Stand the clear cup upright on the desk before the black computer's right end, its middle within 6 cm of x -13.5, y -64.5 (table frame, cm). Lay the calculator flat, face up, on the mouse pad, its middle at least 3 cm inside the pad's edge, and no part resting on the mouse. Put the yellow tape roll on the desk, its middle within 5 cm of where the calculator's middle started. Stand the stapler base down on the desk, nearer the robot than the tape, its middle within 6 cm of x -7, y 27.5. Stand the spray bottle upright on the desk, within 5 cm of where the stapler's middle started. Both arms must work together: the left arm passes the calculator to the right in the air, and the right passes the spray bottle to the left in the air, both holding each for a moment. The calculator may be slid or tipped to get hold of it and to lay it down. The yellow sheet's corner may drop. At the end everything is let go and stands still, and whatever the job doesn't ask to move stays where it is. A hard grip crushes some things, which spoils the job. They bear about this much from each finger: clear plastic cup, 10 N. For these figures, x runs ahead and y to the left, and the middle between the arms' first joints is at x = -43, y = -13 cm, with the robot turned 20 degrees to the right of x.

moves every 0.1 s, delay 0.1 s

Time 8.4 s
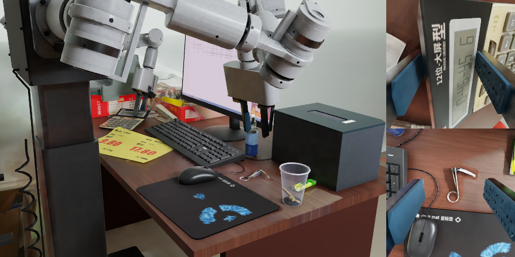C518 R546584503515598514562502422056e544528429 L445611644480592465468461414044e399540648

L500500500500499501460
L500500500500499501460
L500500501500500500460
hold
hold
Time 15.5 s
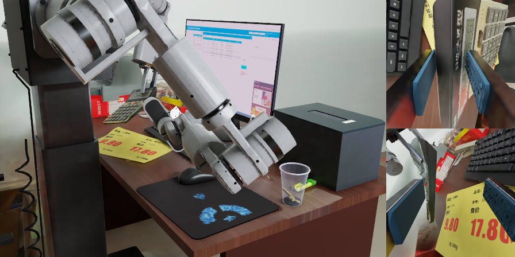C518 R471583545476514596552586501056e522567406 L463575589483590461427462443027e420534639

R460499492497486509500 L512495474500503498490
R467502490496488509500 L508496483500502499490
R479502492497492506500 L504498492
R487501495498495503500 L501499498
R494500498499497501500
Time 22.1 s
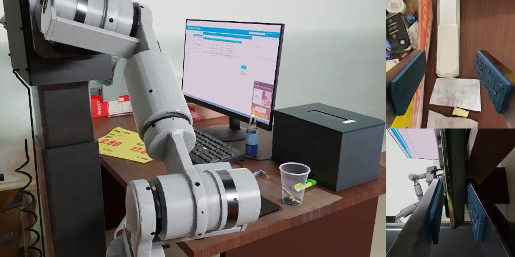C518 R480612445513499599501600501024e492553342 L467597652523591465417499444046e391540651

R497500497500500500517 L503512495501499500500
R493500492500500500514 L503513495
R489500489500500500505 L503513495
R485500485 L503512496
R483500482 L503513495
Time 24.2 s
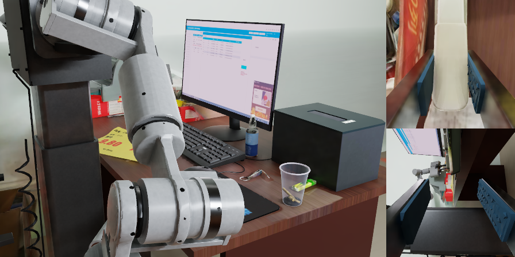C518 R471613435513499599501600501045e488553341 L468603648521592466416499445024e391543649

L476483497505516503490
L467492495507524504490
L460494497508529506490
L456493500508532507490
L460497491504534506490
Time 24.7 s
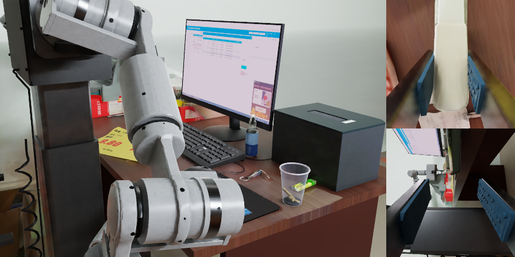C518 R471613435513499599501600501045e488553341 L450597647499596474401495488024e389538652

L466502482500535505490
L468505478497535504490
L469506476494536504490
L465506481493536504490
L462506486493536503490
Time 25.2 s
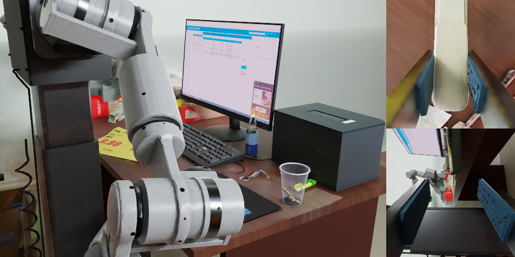C518 R471613435513499599501600501045e488553341 L434598638476594477414491549024e387537653

L461505492493535503490
L461504495492533503490
L467506496493525502490
L472508495494519501490
L481512496497510501490
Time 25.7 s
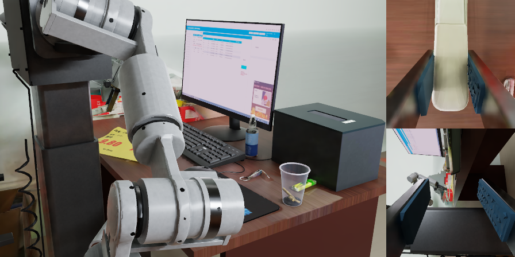C518 R471613435513499599501600501045e488553341 L415601634460590483456498590024e381538654

L490515496
L496512497e495499501
L498509499e498496502
L499505500
hold
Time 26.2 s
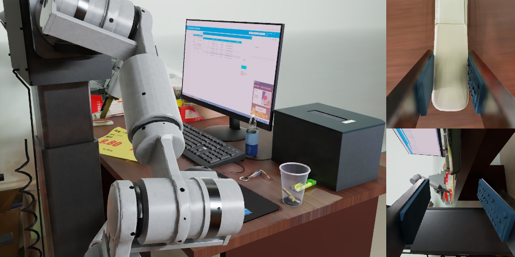C518 R471613435513499599501600501045e488553341 L410607632458589483462499592024e378539654

hold
hold
L500500500500500500508
L500499500
L501498501500500500518
L501497501500500500517
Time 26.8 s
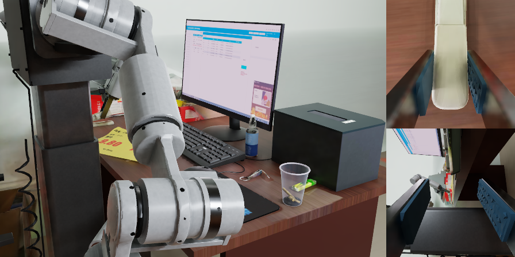C518 R471613435513499599501600501045e488553341 L410607632458589483461499592033e378538655

L504489501500500500513
L507483502500500500505
L514481505502495499500e510485505
L520480508504490498500e511484505
L528486511507481497500
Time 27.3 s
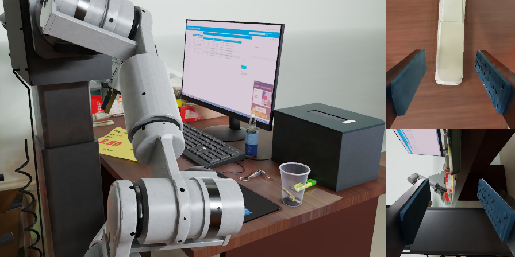C518 R471613435513499599501600501045e488553341 L416599635460590484454496589046e382535655

L533494512509474496500
L539496514511467496500
L543496516511461496500
L544494517510459495500
L542493518510459496500
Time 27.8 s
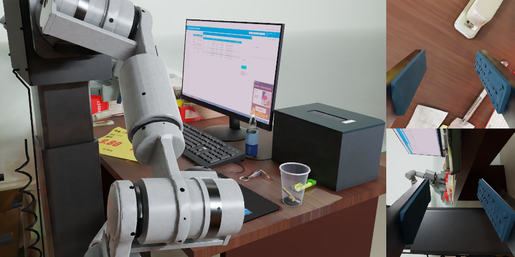C518 R471613435513499599501600501045e488553341 L434597642477596482412487546046e388532655

L542492520510458497500
L540491521509458498500
L539489521508457498500
L539489522507457497500
L538492524505457497500
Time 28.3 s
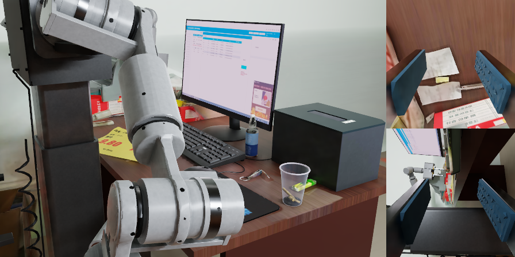C518 R471613435513499599501600501045e488553341 L458592654496599490411492455046e398530653

L537494525504457498500
L533496524503460498495
L530497522502464498495
L522498519502470499492
L517497514502477498494
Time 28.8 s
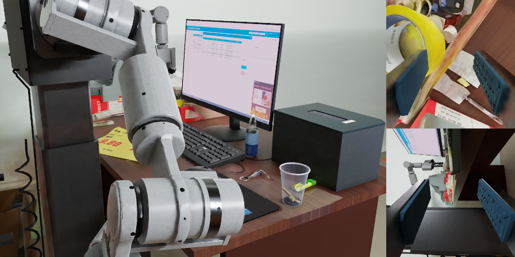C518 R471613435513499599501600501045e488553341 L475590667504600496464498407039e409527649

L511498509501485499495
L507499505500491500500
L504499502500496499500
hold
hold
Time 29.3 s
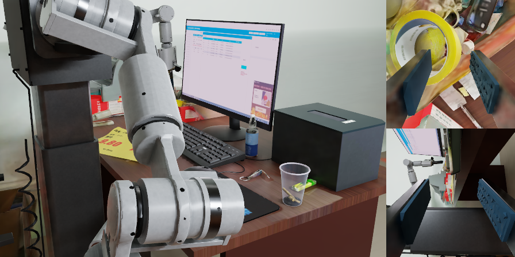C518 R471613435513499599501600501045e488553341 L479589669507600499479500402036e412526647

hold
hold
L500507500
L500513500
L500516500500500501493
L500517501500500501493
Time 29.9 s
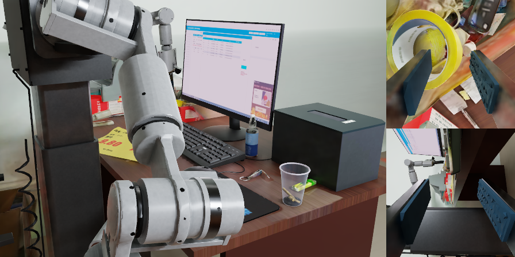C518 R471613435513499599501600501045e488553341 L479593670507600498480500402032e412528647

L500515500
L500514500
L500512500
L500510500
L500506499500500500484
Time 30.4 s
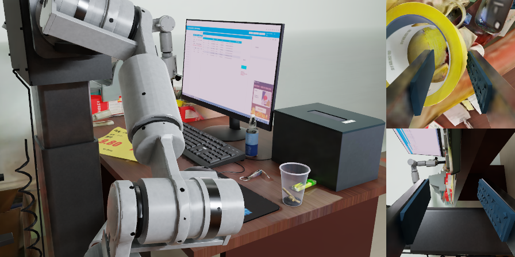C518 R471613435513499599501600501045e488553341 L479600670506600498480500402030e412530646

L499502498500500500485
L499500498500500500479
L500500498500500500483
L500500499500500500486
L500500500500500500486
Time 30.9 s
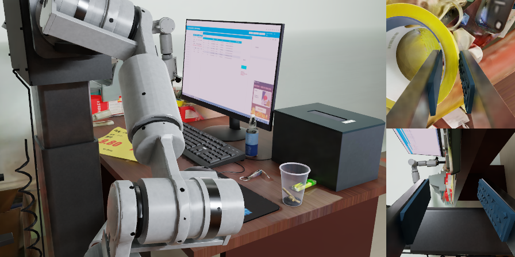C518 R471613435513499599501600501045e489552340 L479601669506600498480500402015e412531646

L500500500500500500486
hold
R504495499499499499500 L500494500
R508489498499498498500 L500488500
R517478494498497495500 L500484500
R525468492496496493500 L500480500
R531460489493496492500 L500473500500501500490
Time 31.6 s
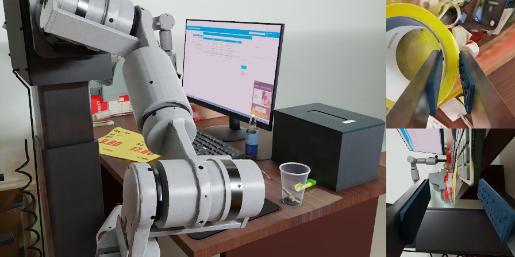C518 R477603434509502600507600498045e496541338 L478595669505600499480500402014e412529647

R534454487492498491500 L499467499500502500490
R530463503496496489500 L491476492499513500490
R525472519499492488500 L484487486499523501490
R524480536503489484500 L475494481499531502490
R524485549507486482500 L469498478498538503490
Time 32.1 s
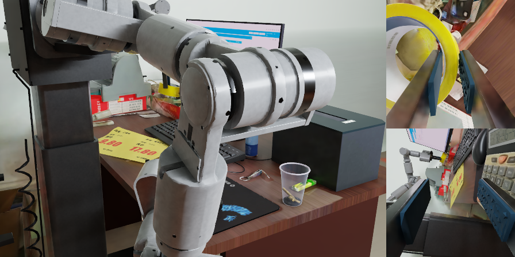C518 R491586437500507600527596494045e510520335 L473584665504600496455498411014e409525649

R527484552507487480500 L465501478497542503490
R529484550505489478500 L464501478496544501490
R530489550503492479500 L464502478495544500490
R531493550501496480500 L466504479494544499490e477508505
R527499549499499484500 L470505483494541499490e482507503
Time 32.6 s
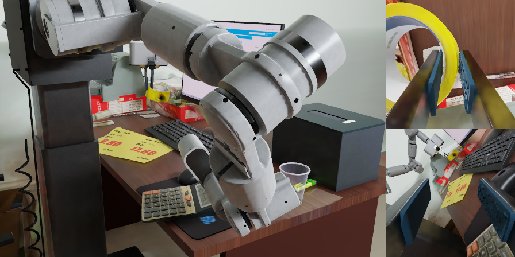C518 R507580467481503598562578509045e516528342 L453585651495599488402493483014e396528654

R524503549498501486500 L474506486494540500490
R524507552497503487500 L480508492495540501490
R524508555497505487500e521521532 L484511497497541501490
R523505555497505486500e524516536 L485513500497543501490
R522502555496505487500 L485513501496544502490
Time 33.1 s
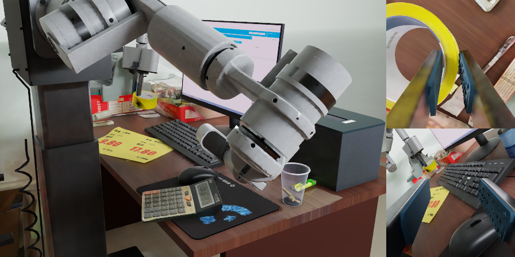C518 R519583492488512599579562502045e524538354 L443589648485598487416494554014e392529655

R522498557496506487500 L486512501495541503490
R522494559495506486500 L487512501495538503490
R518494555494506486500 L489514501496529502490
R515496550495506487500 L490516500496522501490
R512510541492509486500 L492516498498511501490
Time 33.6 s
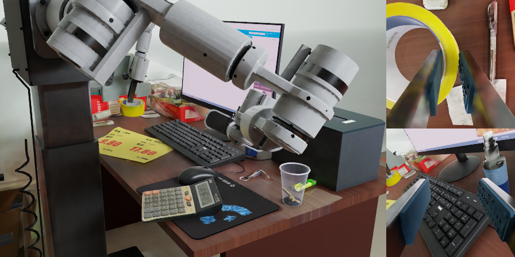C518 R532583524506524597592537485045e536543382 L436597648473596493474500597014e392531655

R509523537489512486500 L494515497
R508528525487515487506e491530548 L497508499
R507530514487518488506e481537545
R508526503488519492516
R510515498490519493514 Le499493503
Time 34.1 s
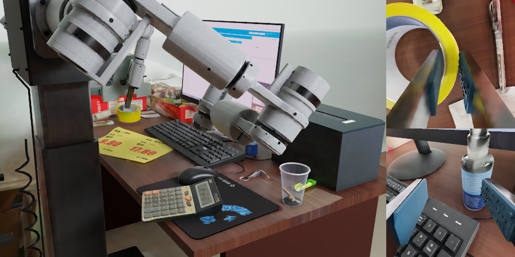C518 R538596535538539584589510455055e536552404 L434601647472596493476500597014e390532655

R507509497494514496510 Le499492503
R503506498496509498506
R502502499498504499500
hold
hold
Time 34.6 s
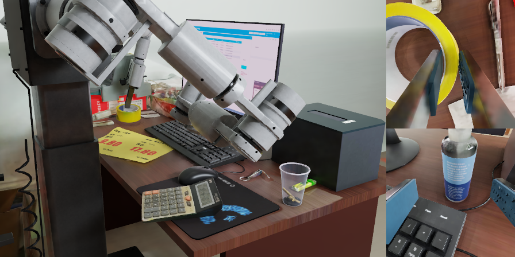C518 R541600534555544571579500439070e529559416 L434601647472596494476499597014e390531655

hold
hold
hold
hold
R503503502498500501500 L502503497498500498490
R505505504496500502500 L503506494495500497490
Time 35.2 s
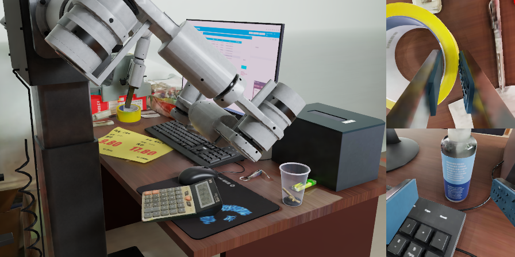C518 R541600534555544571579500439070e529559417 L434601647473596493476500597014e390531655

R508508507495500504495 L503509492493499497490
R511510509495500505495 L504511491492499497490
R510510510497501503493 L502510494495499498490
R508508511499500501495 L500509498
R507507511499500501493e501496508 L500504499500500500514
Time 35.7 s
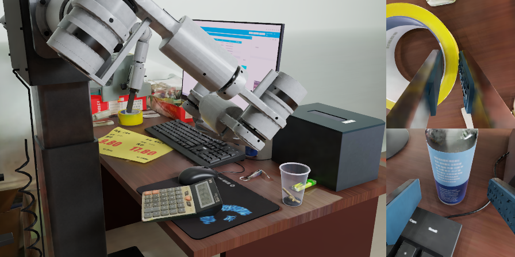C518 R546606538552553567579500439063e531556422 L436606644477596483474511596014e387532655

R508508510500500500494 Le499494502
R507506510500500500494 L500497500500500500516e499492503
R506506508500500500495 L500494501500500500507
R502503505500500500460 L502485502
R501501502500500500460 L503477502
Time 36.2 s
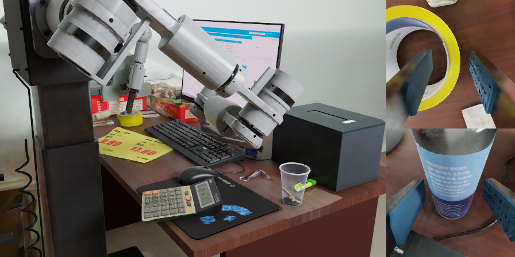C518 R550609542553553566579499438043e531555425 L436604644477596483475511596034e387530656

R500500501500500500460 L503478502
R500500500500500500463 L502481502
R500500500500500500463 L501490501
R500500500500500500463 L500497500
hold
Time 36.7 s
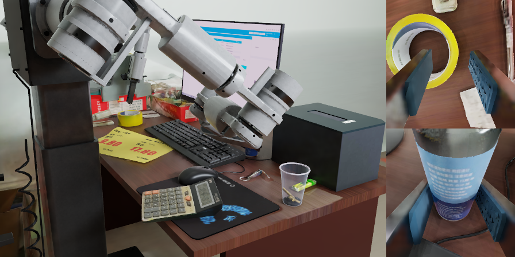C518 R550609543552553567579500438037e530555425 L437596645478596483474511596034e389527657

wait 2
R498494499 L503499497500497500500
R495488497 L506497494499495500500
R491478497 L512494488498489501500
R489472497500499500490 L518491483498483502500
R483478505500495500490 L525487476497477503500
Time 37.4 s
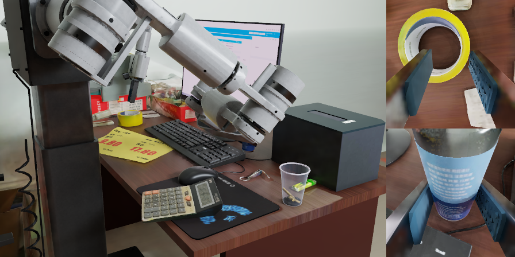C518 R546601542552553567579500439037e532553426 L441593640479595477458512590034e392527656

R478484513500492500490 L530484471496471503500
R472491523500489500490 L533483467495469503500
R468498530501486500490 L535483466495467503500
R467499532501485500490 L537484465495466503500
R467499531500485500490 L537486465495466504500
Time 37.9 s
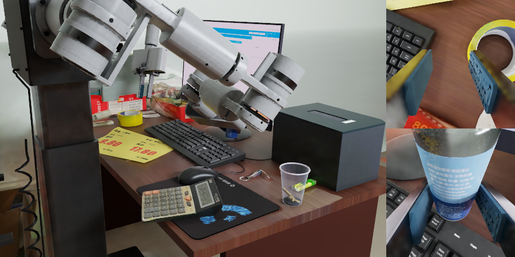C518 R531597554536553577591499458037e533548431 L459585623493592461412512545034e400528653

R466499532500485500490 L537488465495466504509
R467499532500485500490 L537490465495466503509
R466498532500485500490 L537493464495465503514e508516491
R466499531500486501490e493492521 L537495464495465504511e510517489
R467498530500486501490e492491522 L535497465496468503513
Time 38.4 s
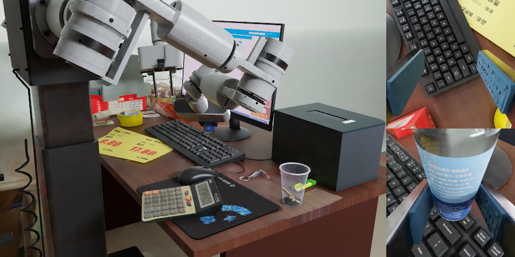C518 R515596569515553583598499483037e532543441 L478580605514588455402507484052e405532649

R469499527500487501490 L533498469496469503509
R478498520501491500490 L527498474497475502509
R486498512500495500490 L521498480497481502506
R493499506 L514499487498487501500
R498500502 L508499491499493500500
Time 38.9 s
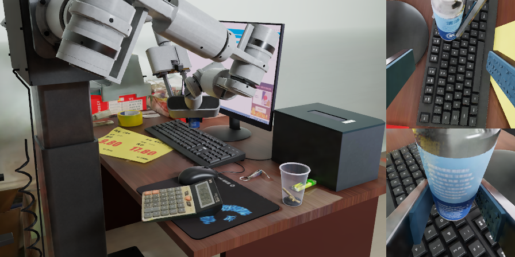C518 R503596580501553585600499500037e529538450 L493579591530587461421500439068e411537644

L504500496500497500500
hold
hold
hold
L504503494
L508506489
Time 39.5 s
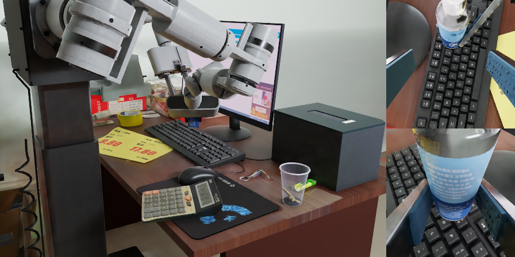C518 R503596580500553585600499500037e529538450 L495579589532587462424500435068e413538642

L511509486
L512511483
L511510484500500500491
L511510487500500500491
L509508489500500500491
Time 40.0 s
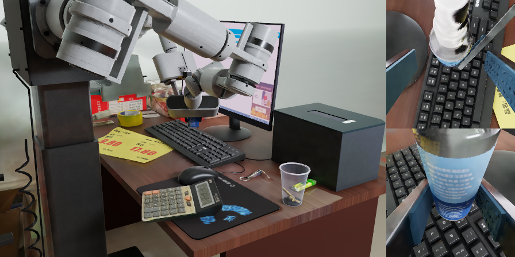C518 R503596580500553585600499500037e529538450 L500584582532587462424500435062e418541637

L507507490500500500494
L505504495500500500460
L502502498500500500460
L500500499500500500460
L500500500500500500462
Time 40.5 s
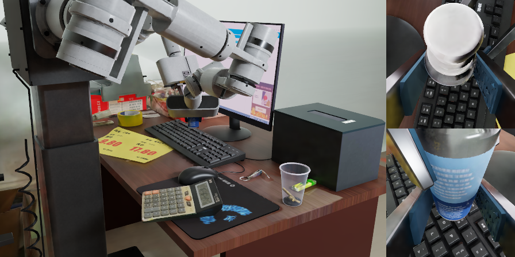C518 R503596580500553585600499500037e529538450 L503586579532587462424499435038e420542635

L500500500500500500463
L500500500500500500463
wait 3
R500500499500500501507
hold
R501497497500500500529
R500495494500500500529
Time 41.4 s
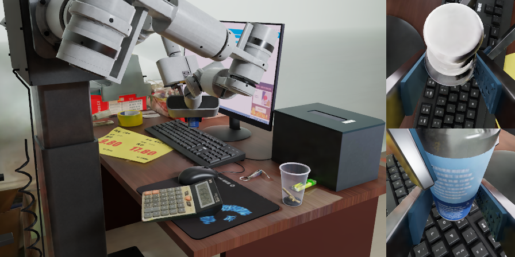C518 R502595580500553585600500501048e530537449 L503586579532587462424499435038e420543635

R500490487500500500522
R501486482500500500509
R502482476 L497500506e497505499
R501479472 L495500511e493505502
R502483478 L488500523500498500490
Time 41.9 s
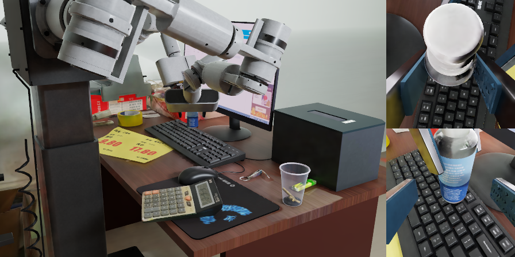C518 R502587569500553585600500501070e535535443 L502587580532587462424499435038e417543636

R501488485 L482500535500497500490
R501495492e503502492 L478501544500497500490
R500499498e500504496 L477501547500496500490
L476501547500496501490
L476501547500496501490
